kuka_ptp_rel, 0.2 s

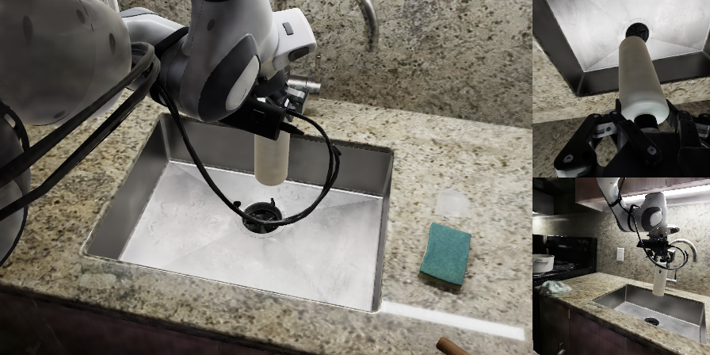R joints -20 0 4 -127 5 154 -4, 613 -170 201, 42 -10 -90, 24 97 1, 61. Camera -85 -303 807, 66 14 -74, 21 -98 0

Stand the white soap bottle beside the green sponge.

PTP_REL {A1 -1.85, A2 3.45, A3 -2.16, A4 4.51, A5 -0.40, A6 -1.01, A7 0.58}
GRIP(20.6)
